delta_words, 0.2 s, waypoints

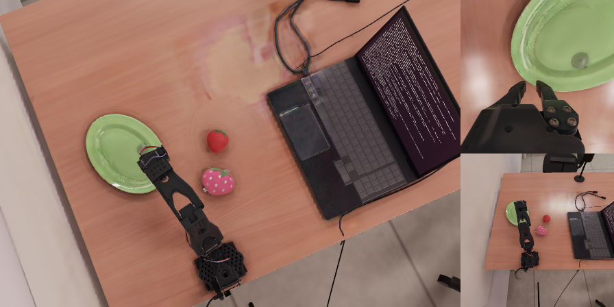R -171 1522 294, -3 100 3, -39 -4 92, 11. Camera 1587, 0 98 21, 100 0 0

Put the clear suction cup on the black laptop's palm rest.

R left 38 down 14 away 12 tipaway 2 ccw 10 tipleft 1
